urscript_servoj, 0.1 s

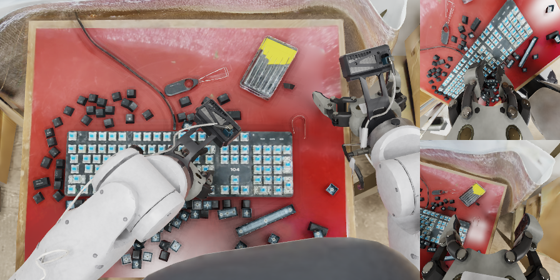R joints -90 -78 92 -126 -77 -3 64, 452 -246 172, 78 11 -61, 15 -99 2, 121. L joints 61 -70 -46 -117 60 2 -87, 344 16 131, 27 -34 -90, -79 -62 0, 24. Camera 190 18 1005, 22 -2 -97, -11 -99 0
servoj([-1.5638, -1.3685, 1.6124, -2.1933, -1.3482, -0.0531, 1.1243]) # right
rq_move(0) # right
servoj([1.0730, -1.2292, -0.7946, -2.0369, 1.0431, 0.0263, -1.5260]) # left
rq_move(205) # left

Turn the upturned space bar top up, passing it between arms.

servoj([0.8623, -1.2947, -0.5183, -1.8973, 0.9653, 0.1044, -1.5294]) # left
rq_move(207) # left
